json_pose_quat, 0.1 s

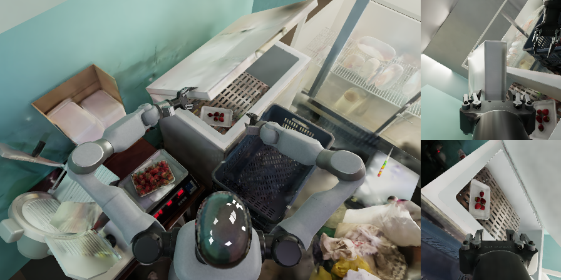R 691 -158 300, 73 26 -63, 67 -5 74, 49. L 721 102 460, 66 -72 -23, -55 -25 -80, 63. Camera -130 39 1449, 51 0 -86, 3 -100 2
{"right": {"position": [0.691, -0.158, 0.300], "rotation": [0.196, 0.617, 0.661, 0.381], "gripper": 0.049}, "left": {"position": [0.721, 0.102, 0.460], "rotation": [0.041, -0.490, 0.611, -0.621], "gripper": 0.063}}

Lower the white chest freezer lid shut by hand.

{"right": {"position": [0.678, -0.172, 0.308], "rotation": [0.195, 0.616, 0.662, 0.381], "gripper": 0.050}, "left": {"position": [0.709, 0.090, 0.440], "rotation": [0.048, -0.482, 0.621, -0.616]}}
